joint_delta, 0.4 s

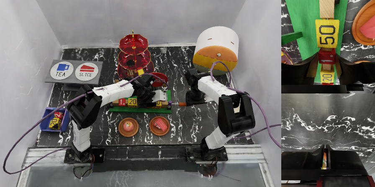R joints 13 91 58 -58 12 105, 262 -251 48, 3 -21 -98, -100 5 -4, 6. L joints -47 110 78 -36 12 43, 274 -11 46, 9 -41 -91, -99 3 -12, 43. Camera -189 3 940, 51 1 -86, -1 -100 -2

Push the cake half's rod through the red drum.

R521496506500463513499 L500500500500499500489
